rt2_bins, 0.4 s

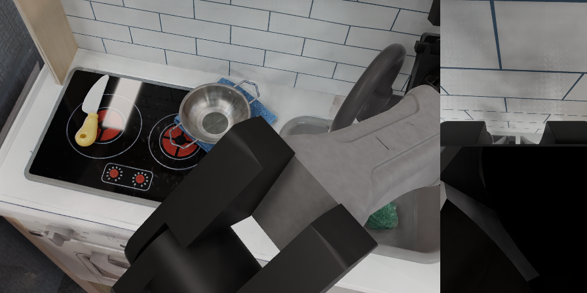R 511 -339 77, 85 4 -53, 4 -100 -1, 18. Camera 103 -165 597, 47 10 -88, 21 -98 0

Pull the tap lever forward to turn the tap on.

0 128 128 128 128 129 128 236
